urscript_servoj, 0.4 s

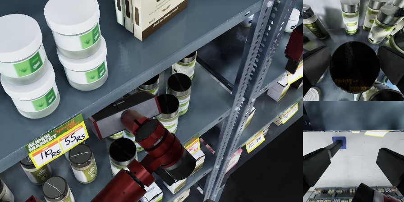R joints 140 -69 62 116 62 -142 -120, 290 -435 113, 0 -2 -100, 1 -100 2, 78. L joints 19 100 161 82 160 90 -66, 491 58 113, 75 -15 -64, -19 -98 0, 74. Camera 5 318 888, 46 -36 -81, -62 -78 0
servoj([2.4437, -1.2123, 1.0762, 2.0269, 1.0846, -2.4734, -2.0880]) # right
rq_move(1) # right
servoj([0.3303, 1.7449, 2.8093, 1.4302, 2.7969, 1.5727, -1.1499]) # left
rq_move(13) # left

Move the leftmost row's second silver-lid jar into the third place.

rq_move(3) # right
servoj([0.3313, 1.7479, 2.8127, 1.4255, 2.7991, 1.5697, -1.1527]) # left
rq_move(87) # left
